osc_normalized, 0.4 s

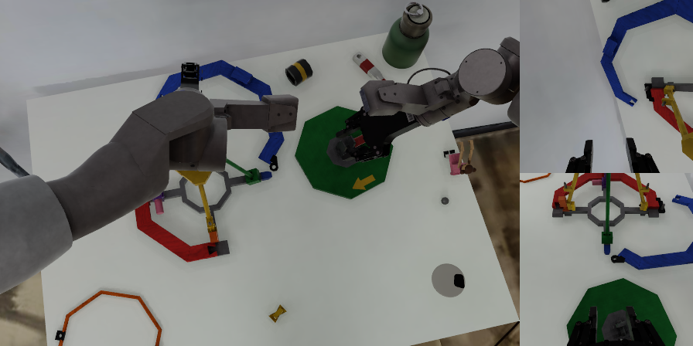R 451 -185 101, 1 71 -71, 100 -1 0, 35. L 555 59 217, 63 -2 -77, -75 22 -62, 39. Camera 156 33 960, 31 -6 -95, -21 -98 0

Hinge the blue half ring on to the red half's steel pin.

[-0.001, -0.004, 0.001, 0.000, 0.000, 0.000, -0.02, 0.089, -0.255, -0.068, 0.416, -0.070, -0.599, -0.15]
